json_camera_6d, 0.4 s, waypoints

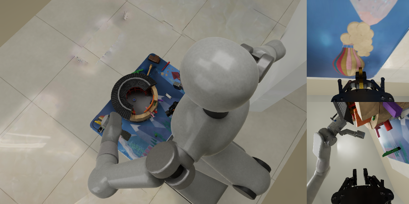R 79 58 1312, -84 54 -5, 27 49 83, 16. L -291 130 1431, -35 11 93, -44 85 -27, 7. Camera 1431, 0 -30 -95
{"right": {"position": [0.079, 0.058, 1.312], "rotation": [-0.472, -0.681, 0.560, 0.272, 0.492, 0.827], "gripper": 0.016}, "left": {"position": [-0.291, 0.130, 1.431], "rotation": [0.823, 0.509, 0.254, -0.445, 0.854, -0.270], "gripper": 0.007}}

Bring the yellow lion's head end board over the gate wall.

{"right": {"position": [0.084, 0.039, 1.305], "rotation": [-0.451, -0.773, 0.446, 0.178, 0.412, 0.894], "gripper": 0.016}, "left": {"position": [-0.282, 0.126, 1.411], "rotation": [0.863, 0.446, 0.236, -0.394, 0.888, -0.239], "gripper": 0.000}}
